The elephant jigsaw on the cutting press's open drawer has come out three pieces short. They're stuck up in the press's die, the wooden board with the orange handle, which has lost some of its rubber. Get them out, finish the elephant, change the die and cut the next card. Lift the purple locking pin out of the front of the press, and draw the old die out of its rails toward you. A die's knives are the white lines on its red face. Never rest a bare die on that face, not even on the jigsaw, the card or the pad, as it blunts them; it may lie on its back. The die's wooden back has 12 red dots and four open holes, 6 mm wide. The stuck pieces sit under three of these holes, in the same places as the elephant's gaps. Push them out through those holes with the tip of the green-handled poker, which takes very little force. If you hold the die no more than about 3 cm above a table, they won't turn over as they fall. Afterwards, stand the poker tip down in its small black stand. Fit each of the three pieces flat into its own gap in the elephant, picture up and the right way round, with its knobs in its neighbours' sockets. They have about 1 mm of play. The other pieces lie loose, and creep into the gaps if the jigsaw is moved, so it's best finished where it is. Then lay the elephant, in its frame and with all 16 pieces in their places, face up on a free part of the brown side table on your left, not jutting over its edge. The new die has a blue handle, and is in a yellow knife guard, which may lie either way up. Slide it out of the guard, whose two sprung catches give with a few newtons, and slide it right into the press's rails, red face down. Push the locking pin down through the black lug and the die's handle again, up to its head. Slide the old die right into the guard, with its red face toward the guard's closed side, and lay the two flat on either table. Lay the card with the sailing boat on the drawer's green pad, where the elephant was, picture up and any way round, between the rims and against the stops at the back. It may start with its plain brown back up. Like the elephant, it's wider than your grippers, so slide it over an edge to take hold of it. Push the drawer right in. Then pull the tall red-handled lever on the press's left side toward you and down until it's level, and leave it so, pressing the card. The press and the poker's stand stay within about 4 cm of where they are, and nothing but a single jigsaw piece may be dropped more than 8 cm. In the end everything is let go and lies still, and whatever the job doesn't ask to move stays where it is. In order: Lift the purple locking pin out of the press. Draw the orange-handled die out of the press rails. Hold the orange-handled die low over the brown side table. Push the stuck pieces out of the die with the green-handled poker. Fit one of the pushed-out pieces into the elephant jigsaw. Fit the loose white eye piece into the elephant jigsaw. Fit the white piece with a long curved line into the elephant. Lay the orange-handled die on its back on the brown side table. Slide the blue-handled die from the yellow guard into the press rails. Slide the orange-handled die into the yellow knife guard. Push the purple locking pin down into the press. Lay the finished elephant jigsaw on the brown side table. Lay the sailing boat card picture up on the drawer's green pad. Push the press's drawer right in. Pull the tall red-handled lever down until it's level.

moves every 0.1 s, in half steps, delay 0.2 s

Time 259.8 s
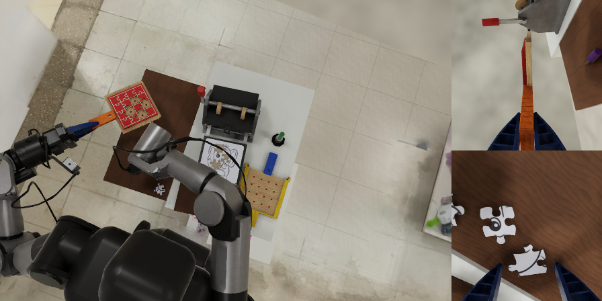C580 R449810298500600500464500593051e495717258 L400769323587517546485598492012e344773228

R500508500
R500506500
R500504500
R500504500
